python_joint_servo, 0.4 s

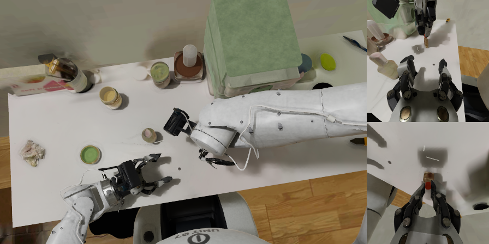R joints 27 -69 -38 -111 26 27 54, 311 -79 64, 0 -1 -100, 77 -64 0, 14. L joints 104 -56 -72 -106 87 -45 23, 259 63 56, 29 -95 -10, -96 -29 0, 60. Camera 233 9 842, 19 -3 -98, -15 -99 0
right.servo_j([0.479, -1.206, -0.665, -1.940, 0.451, 0.479, 0.937])
right.gripper.move(0.014)
left.servo_j([1.819, -0.973, -1.252, -1.842, 1.526, -0.786, 0.393])
left.gripper.move(0.060)

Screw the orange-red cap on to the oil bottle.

right.servo_j([0.407, -1.260, -0.487, -1.947, 0.700, 0.905, 0.855])
right.gripper.move(0.000)
left.servo_j([1.747, -0.964, -1.150, -1.827, 1.484, -0.718, 0.349])
